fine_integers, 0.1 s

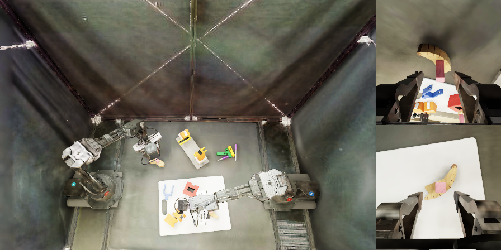R -104 -85 90, -1 -35 -94, -100 5 -1, 46. L 175 206 87, -43 -25 -87, 53 -85 -1, 46. Camera -210 14 1247, 44 1 -90, 1 -100 0
-10384,-8545,9024,19695,-20814,3658,4567,17473,20577,8713,28033,8079,-7522,4642

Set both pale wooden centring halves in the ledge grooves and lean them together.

-10416,-8510,9658,19799,-20824,3498,4584,17348,20319,8700,27917,8054,-7527,4632
